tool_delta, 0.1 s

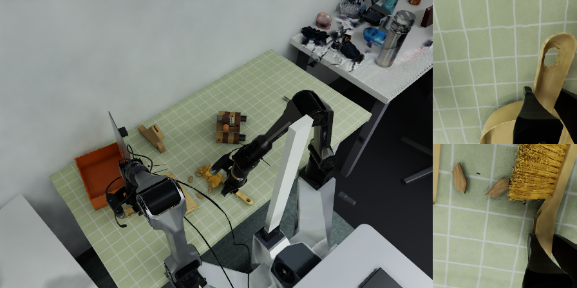R 60 1129 662, -13 98 13, 66 -1 75, 21. L -262 1083 554, -8 100 -6, -60 0 80, 28. Camera 1147, 0 79 61, 100 0 0

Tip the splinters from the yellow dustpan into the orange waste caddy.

R501494500500500500489 L500500500500500500489
